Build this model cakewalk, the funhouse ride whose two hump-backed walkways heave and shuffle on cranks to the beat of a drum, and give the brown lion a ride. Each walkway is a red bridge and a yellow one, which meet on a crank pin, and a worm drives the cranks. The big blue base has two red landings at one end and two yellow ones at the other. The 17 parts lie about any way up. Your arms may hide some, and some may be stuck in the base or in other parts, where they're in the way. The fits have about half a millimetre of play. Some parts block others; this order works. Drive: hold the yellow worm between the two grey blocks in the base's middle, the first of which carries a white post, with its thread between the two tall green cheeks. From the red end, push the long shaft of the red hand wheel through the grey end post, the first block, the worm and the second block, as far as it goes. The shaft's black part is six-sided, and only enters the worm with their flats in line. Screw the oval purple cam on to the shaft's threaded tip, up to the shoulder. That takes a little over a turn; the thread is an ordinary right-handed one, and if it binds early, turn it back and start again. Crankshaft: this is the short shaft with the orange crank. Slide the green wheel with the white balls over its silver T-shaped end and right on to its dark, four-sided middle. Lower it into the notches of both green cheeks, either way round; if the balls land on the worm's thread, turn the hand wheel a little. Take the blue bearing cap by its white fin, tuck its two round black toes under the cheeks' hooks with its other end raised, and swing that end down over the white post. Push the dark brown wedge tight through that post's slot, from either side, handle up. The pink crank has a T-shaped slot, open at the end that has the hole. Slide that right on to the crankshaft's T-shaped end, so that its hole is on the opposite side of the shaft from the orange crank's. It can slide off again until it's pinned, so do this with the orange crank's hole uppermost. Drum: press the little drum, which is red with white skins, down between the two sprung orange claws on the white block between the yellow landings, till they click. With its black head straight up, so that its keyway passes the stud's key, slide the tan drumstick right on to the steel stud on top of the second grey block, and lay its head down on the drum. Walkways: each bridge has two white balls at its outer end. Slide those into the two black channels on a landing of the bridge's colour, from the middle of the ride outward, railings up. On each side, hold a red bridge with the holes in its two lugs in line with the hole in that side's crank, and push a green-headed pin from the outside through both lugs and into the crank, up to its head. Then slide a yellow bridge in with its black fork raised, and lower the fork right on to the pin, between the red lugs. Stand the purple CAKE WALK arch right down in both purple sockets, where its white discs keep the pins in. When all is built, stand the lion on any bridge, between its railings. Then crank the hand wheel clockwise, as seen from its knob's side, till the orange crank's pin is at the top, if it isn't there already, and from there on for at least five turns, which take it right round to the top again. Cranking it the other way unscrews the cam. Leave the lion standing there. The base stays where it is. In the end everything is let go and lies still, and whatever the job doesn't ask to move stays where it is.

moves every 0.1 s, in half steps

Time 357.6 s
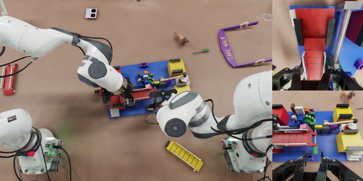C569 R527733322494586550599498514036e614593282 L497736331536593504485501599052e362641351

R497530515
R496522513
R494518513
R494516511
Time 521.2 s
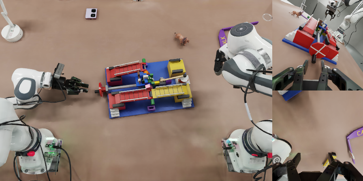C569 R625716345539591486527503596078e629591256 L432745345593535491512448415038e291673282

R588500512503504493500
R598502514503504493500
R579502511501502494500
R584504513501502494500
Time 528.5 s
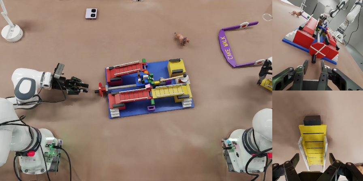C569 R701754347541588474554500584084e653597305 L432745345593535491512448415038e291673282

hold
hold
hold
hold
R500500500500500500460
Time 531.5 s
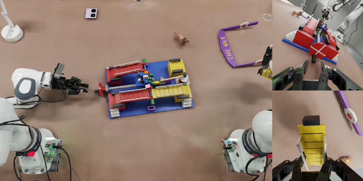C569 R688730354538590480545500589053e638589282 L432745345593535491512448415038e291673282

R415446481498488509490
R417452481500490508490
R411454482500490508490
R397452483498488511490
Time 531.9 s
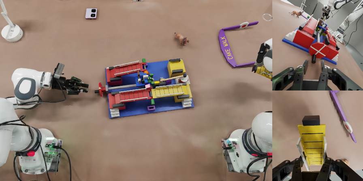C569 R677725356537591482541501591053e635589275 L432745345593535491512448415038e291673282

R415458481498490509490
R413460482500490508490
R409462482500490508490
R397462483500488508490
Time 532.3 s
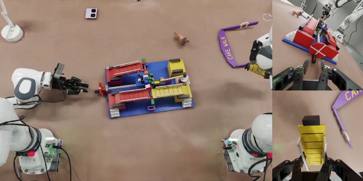C569 R666721358535592484538501593053e633589271 L432745345593535491512448415038e291673282

R417466479498490509490
R415466481498490509490
R412466484498490509490
R398464489498490509490
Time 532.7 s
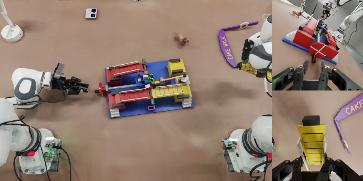C569 R655719359534593486533502594053e632589268 L432745345593535491512448415038e291673282

R416466487497492507490
R415464490499492506490
R411466490500494508490
R399466493500494508490
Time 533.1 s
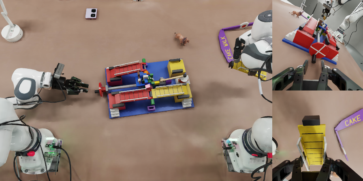C569 R643717360532594488528502596053e631589267 L432745345593535491512448415038e291673282

R419468489499496506490
R415468490499494506490
R408472489498494509490
R397472491498494509490
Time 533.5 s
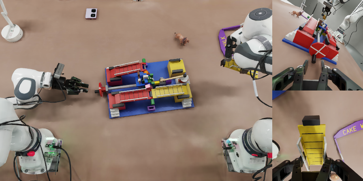C569 R632715362531595491524501597053e631590266 L432745345593535491512448415038e291673282

R416476487495496507490
R413478490495496507490
R407482493495496507490
R393484496494494509490
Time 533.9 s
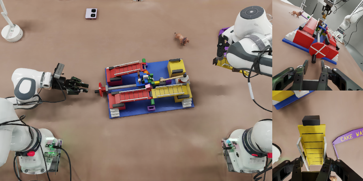C569 R621713364529595494521500598053e631590266 L432745345593535491512448415038e291673282

R413488492493496507490
R409492493491496508490
R404494496491496508490
R391494496491494508490
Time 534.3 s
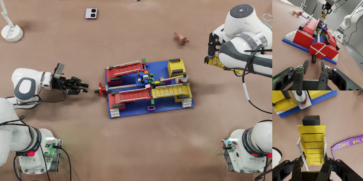C569 R610712366527596496517499598053e630589269 L432745345593535491512448415038e291673282

R409494493491496508490
R407494491491496508490
R403494494489496508490
R393492494491494508490
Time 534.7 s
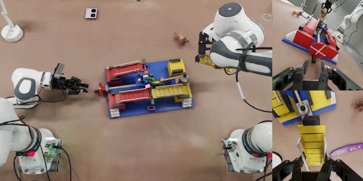C569 R599711368526597498514499599053e628589274 L432745345593535491512448415038e291673282

R411494490491496508490
R407494491489496508490
R405494491489494508490
R393494494491494508490
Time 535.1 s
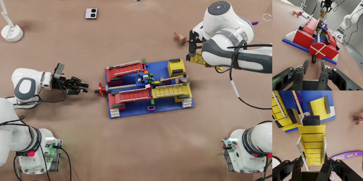C569 R587711370523597499510499599053e627590279 L432745345593535491512448415038e291673282

R410494488491496506490
R408496489491494506490
R405496491491494506490
R395494493491492506490
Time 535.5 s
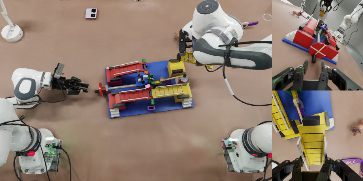C569 R575711372520598499507499600053e625590285 L432745345593535491512448415038e291673282

R415494492491494506490
R413494494493492503490
R412496496493490503490
R400494498495488505490
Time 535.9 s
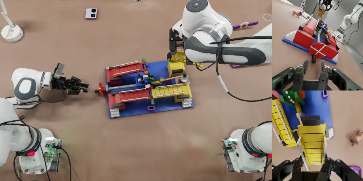C569 R563712373517599499503500600053e623592291 L432745345593535491512448415038e291673282

R420494495494490503490
R418494497494490503490
R414496500496488503490
R401494502497486505490
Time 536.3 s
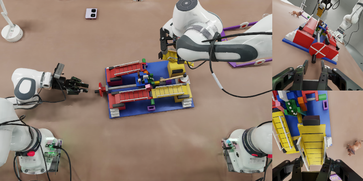C569 R552712375514599500498500600053e620594297 L432745345593535491512448415038e291673282

R418496497496488503490
R414498498497486505490
R410500499497484505490
R402498498499482506490
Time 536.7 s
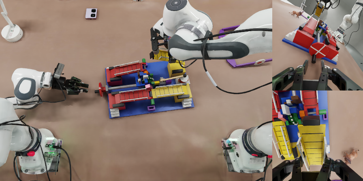C569 R541712376511599501492500600053e618596303 L432745345593535491512448415038e291673282

R399508493499486506490
R404516488497490505490
R424518484496494503490
R442524484
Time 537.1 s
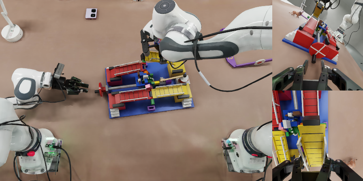C569 R531715376508600502488499599053e614600309 L432745345593535491512448415038e291673282

R457526486
R467522486
R473520487
R477514486
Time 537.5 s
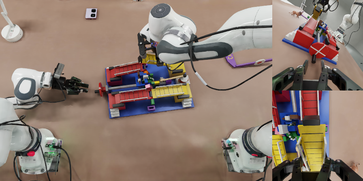C569 R528721376508600501488500599053e612602312 L432745345593535491512448415038e291673282

R481510487e484506499
R483504487
R483504487
R485504485
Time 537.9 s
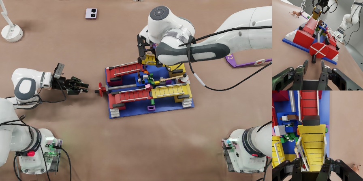C569 R527723376508600501488500599053e611603313 L432745345593535491512448415038e291673282

R485504485
R487504484
R487502484
R487498486
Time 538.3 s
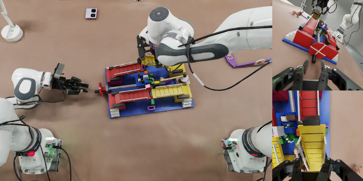C569 R527725376508600501488500599053e610604313 L432745345593535491512448415038e291673282

R487494486
R489492486
R489492486
R489492486
R489492486
R489492486
R490492488
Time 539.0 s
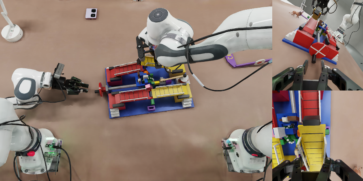C569 R526725375508600501487500599053e610604313 L432745345593535491512448415038e291673281

R494492491
R497492496
R502492500
R502492500
R502492500
R502492500
R502492500
R502492498
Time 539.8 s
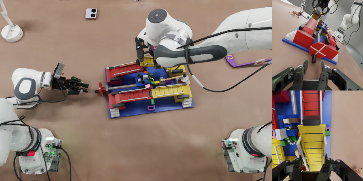C569 R525725374508600501487500599053e609604313 L432745345593535492512448415038e291673281

R502492498
R503494495
R503494495
R503494495
R503494495
R505500493
R504506491499500496490
R506512491
R506516491
R511520492
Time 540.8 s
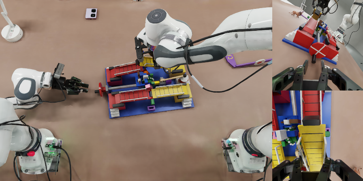C569 R525725374508600501487500599053e609604313 L432745345593535492512448415038e291673281

R511522494
R515524495499500494490
R515522495499500494490
R516520497501498494490
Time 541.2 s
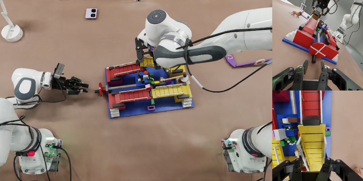C569 R526726374509600501487500599053e609604313 L432745345593535492512448415038e291673281

R518518497501498494490
R520516496
R520516496
R519514494
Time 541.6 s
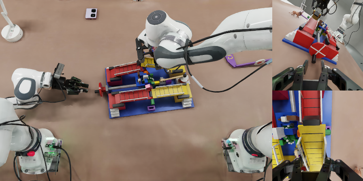C569 R527727375510600501487500599053e609604313 L432745345593535492512448415038e291673281

R519512494
R517512495
R517510495
R515510495
R515508495
R513508495
R513508495
R513508495
R513508495
R513508495
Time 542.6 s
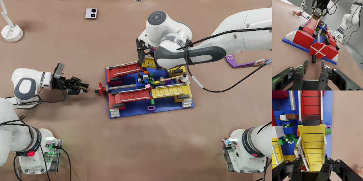C569 R528727374511599501487500599053e609604314 L432745345593535492512448415038e291673281

R513508495
R509504496
R506502499
hold
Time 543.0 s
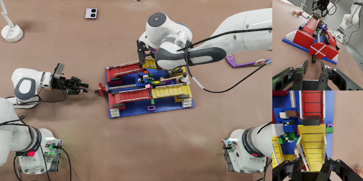C569 R529728374512599501486500599053e609604314 L432745345593535492512448415038e291673281

hold
hold
hold
hold
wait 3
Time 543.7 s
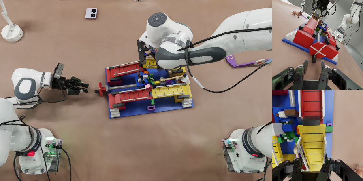C569 R529728374512599501486500599053e609604314 L432745345593535492512448415038e291673281

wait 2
R502498500
R506498501
R510498500
R513498502
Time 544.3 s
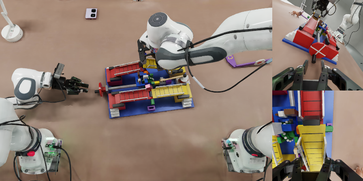C569 R530729374511599501487500599053e609604314 L432745345593535492512448415038e291673281

R514496501
R516496501
R518494501
R518496501500498498490
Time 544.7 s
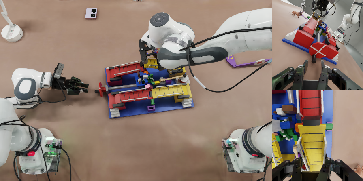C569 R531729375511599501487500599053e610604314 L432745345593535492512448415038e291673281

R520496500499498496490
R520498500
R518498499501498494490
R520498498501498494490
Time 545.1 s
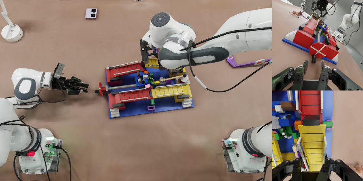C569 R532729375512599502487500599053e610604313 L432745345593535492512448415038e291673281

R518498499501498494490
R518498499499498494490
R518498499499498494490
R518498499499498494490
R518498499499498494490
R518498499499498494490
R518498499499498494490
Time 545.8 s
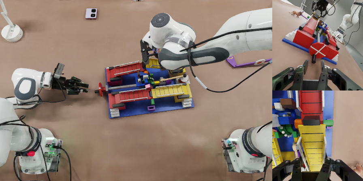C569 R534729375514599502487500599053e611603313 L432745345593535492512448415038e291673281

R512498500
R506496501
R502496500
R500496498
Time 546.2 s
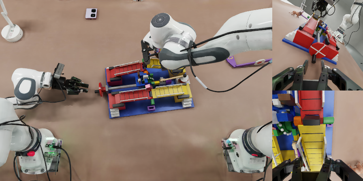C569 R535730375515599502487500599053e611603313 L432745345593535491512448415038e291673281

R500496498
R500496498
R500496498
R500496498
R500496498
R500496498
R500496498
R498496498
R500496498
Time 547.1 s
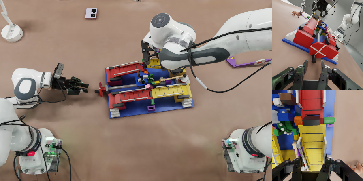C569 R535730375515599502486500599053e611603313 L432745345593535492512448415038e291673281

R500498500502500498490
R500500500501500496490
R502500500501500494490
R502502500500500492490
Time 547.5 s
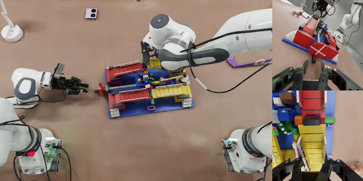C569 R535730375516599503485500599052e610603313 L432745345593535491512448415038e291673281

R502502502502502489490
R502504502502504489490
R500506502502504489490
R499506504500506490490
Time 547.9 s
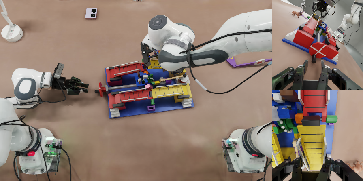C569 R536729374519598503483500599053e610603312 L432745345593535491512448415038e291673281

R501508504502506487490
R499510504500506490490
R497512505500508492490
R495516505501508494490
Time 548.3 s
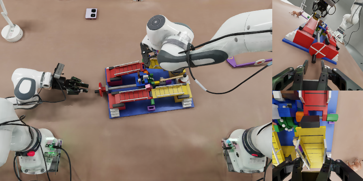C569 R537729374522598504483500599052e609603312 L432745345593535491512448415038e291673281

R493516505501508496490
R493516505501508496490
R493516505501508496490
R493516505501508496490
R493516505501508496490
R493516505499508496490
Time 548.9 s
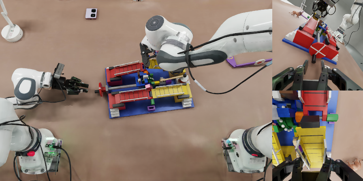C569 R537729374523597504483500599052e609604312 L432745345593535491512448415038e291673281

R495514505500506498490
R494514503
R494512503
R496512503
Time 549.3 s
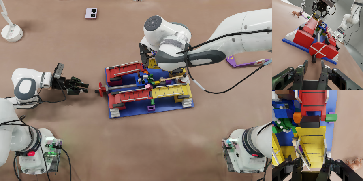C569 R537729375525597504485500599052e608605313 L432745345593535491512448415038e291673281

R496512503
R496512503
R496512503
R496512503
R496512503
R496512503
R496512501
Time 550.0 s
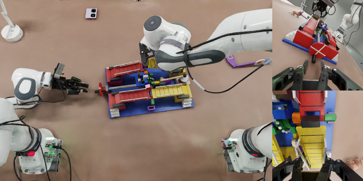C569 R537729375525597504486499599053e608605314 L432745345593535491512448415038e291673281

R496510501
R498508498
R498508498
R498508498
R498508498
R498508498
R498508498
R498508498
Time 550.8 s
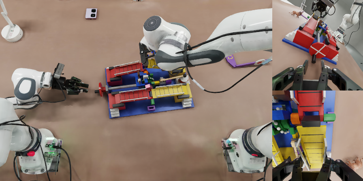C569 R537730375525597504487499599053e608605314 L432745345593535491512448415038e291673281

R498506498
R500504498
R500504498
hold
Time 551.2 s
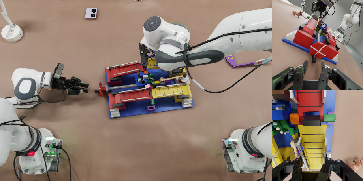C569 R536730375524597504486499599052e607605314 L432745345593535491512448415038e291673281

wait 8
R497498496
R493494495498496502490
R495494495
R495496495
R495496495
R497496494500496500490
R497496496
R499498496500496498490
R499498496499496496490
R499500496501498494490
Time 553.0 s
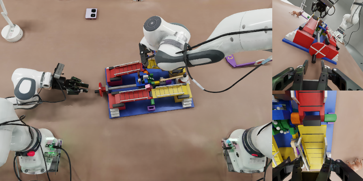C569 R536730375525597504485500599052e607605314 L432745345593535491512448415038e291673281

R502500498500498492490
R500500498500498492490
R500500498501500494490
hold
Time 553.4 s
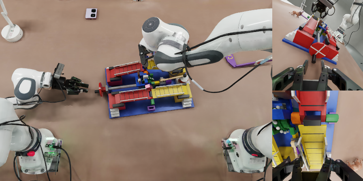C569 R537731375526596504484500599052e607606315 L432745345593535491512448415038e291673281

hold
hold
hold
R500496500
R498496498
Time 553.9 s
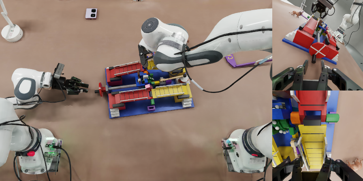C569 R537731375527596504484500599052e606606315 L432745345593535491512448415038e291673281

R498494498
R498494498
R498494498
R498494498
R500494498
R500494500
R496496499
R494496499500500498490
R494498499501500496490
